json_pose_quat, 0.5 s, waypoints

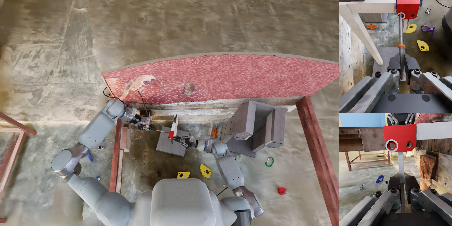R 415 4 338, 25 97 0, 97 -25 1, 8. L 457 109 386, -18 -70 -69, -97 25 0, 8. Camera 53 30 1549, 40 -1 -91, -1 -100 0
{"right": {"position": [0.415, 0.004, 0.338], "rotation": [0.430, -0.559, -0.435, -0.560], "gripper": 0.008}, "left": {"position": [0.457, 0.109, 0.386], "rotation": [0.312, 0.561, -0.728, 0.243], "gripper": 0.008}}

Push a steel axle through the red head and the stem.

{"right": {"position": [0.415, 0.004, 0.337], "rotation": [0.430, -0.559, -0.434, -0.560], "gripper": 0.000}, "left": {"position": [0.451, 0.093, 0.387], "rotation": [0.313, 0.559, -0.729, 0.241], "gripper": 0.000}}
